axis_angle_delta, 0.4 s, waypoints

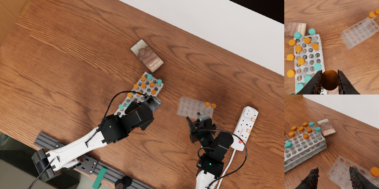R 371 -134 219, 59 69 -42, 74 -67 -5, 37. L 321 38 269, 61 -23 -76, -32 -95 3, 20. Camera 159 -11 1470, 16 8 -98, 44 -90 0

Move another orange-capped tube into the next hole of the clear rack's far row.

right position: -4.8 3.0 1.3; rotation: 0.11 -0.33 0.94 10.6; gripper: 3.8
left position: 1.1 -6.5 2.1; rotation: 0.00 -0.06 -1.00 44.8; gripper: 1.5
